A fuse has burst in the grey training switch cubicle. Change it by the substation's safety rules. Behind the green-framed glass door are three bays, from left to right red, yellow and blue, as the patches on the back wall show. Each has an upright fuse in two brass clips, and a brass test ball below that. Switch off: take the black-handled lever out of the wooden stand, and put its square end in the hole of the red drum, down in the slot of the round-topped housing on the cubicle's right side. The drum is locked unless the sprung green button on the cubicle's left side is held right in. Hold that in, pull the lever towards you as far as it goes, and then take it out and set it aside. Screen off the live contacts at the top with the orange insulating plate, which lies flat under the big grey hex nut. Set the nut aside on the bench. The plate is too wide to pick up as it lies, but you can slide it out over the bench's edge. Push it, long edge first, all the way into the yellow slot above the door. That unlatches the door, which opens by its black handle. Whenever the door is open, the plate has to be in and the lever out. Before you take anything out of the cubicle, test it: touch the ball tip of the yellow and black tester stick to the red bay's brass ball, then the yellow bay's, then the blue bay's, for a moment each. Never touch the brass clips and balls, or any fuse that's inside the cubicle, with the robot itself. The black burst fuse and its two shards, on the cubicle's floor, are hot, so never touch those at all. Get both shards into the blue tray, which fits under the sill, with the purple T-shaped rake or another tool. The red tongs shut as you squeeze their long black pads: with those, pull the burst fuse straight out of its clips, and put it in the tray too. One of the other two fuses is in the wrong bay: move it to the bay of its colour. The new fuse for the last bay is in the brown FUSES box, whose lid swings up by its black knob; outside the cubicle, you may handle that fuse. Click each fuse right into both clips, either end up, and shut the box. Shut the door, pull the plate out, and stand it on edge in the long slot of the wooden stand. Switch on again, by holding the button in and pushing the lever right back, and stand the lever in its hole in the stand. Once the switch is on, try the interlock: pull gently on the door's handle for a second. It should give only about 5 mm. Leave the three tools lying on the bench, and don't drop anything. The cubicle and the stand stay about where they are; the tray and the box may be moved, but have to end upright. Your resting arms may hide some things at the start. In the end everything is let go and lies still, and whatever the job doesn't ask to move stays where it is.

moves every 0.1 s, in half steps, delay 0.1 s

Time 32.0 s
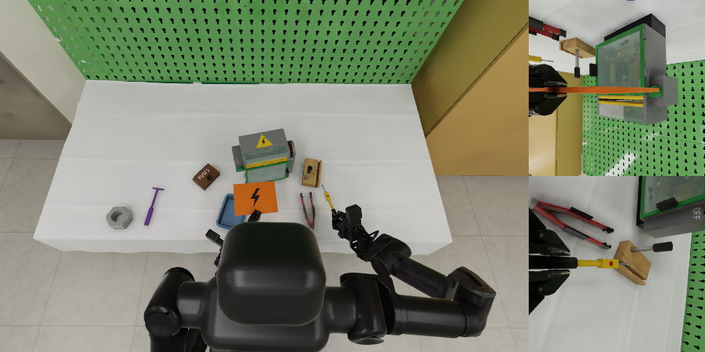C565 R577796345478564573595499530016e632707251 L500768339545503589502400502006e440752212

L557474564e523544573
L542482562e500542578
L524488535
L512488513
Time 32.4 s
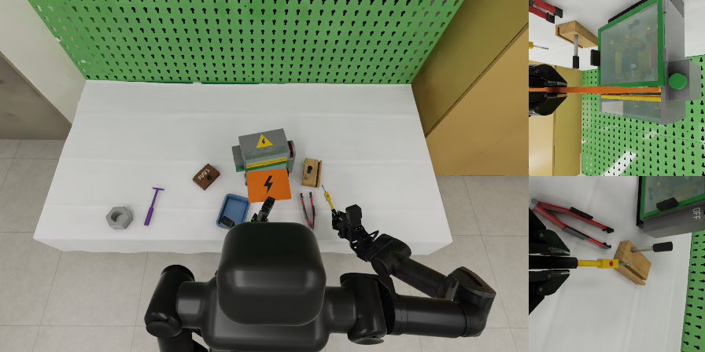C565 R577796345478564573595499530016e632707251 L511764351544501590501400501006e446759224

L504496502
hold
hold
L501496499
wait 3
L503496506501498499495
L505496512
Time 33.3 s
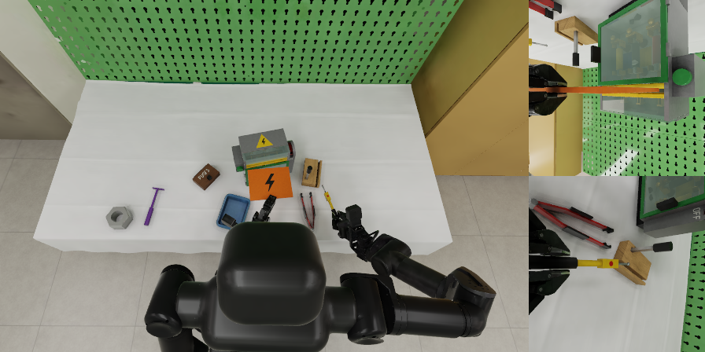C565 R577796345478564573595499530016e632707251 L511764352544501590501400500006e446760226

L507500510e480510526
L502500511500498500495e470512532
L505500512
L505500509
